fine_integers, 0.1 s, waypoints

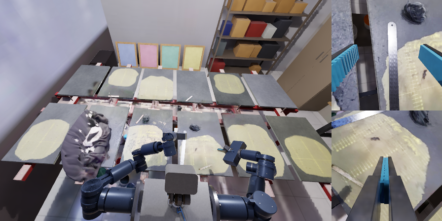R 339 -329 171, 44 44 -79, 80 -59 12, 0. L 459 -40 143, 53 -31 -79, -14 -95 28, 68. Camera -55 58 1063, 64 2 -77, 5 -100 2
33935,-32854,17097,-24761,-13108,-9286,0,45884,-3956,14319,27105,-753,8117,6803

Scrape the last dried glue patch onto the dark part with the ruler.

done
